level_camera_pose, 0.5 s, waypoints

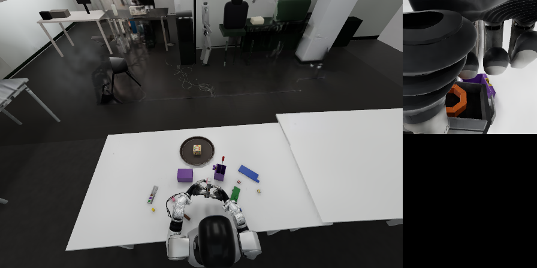R 33 954 348, -100 -6 5, -3 -27 -96, 39, tips -8 -76 133, -9 -128 132, 4 -79 86, 19 -84 84, 33 -87 74. L 11 918 357, 100 6 -7, 5 20 98, 59, tips -17 62 138, -18 136 134, -1 79 85, 14 83 83, 28 83 77. Camera 1062, -1 77 64, 100 2 0
R508739337400494505497473404039t500500500i500500500m500500500r500500500l500500500 L503729339600506493505520598059t500500500i500500500m500500500r500500500l500500500

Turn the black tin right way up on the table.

R508739337400494505497473404000t500501500 L503730339600506494505521598000t503509499i503488501
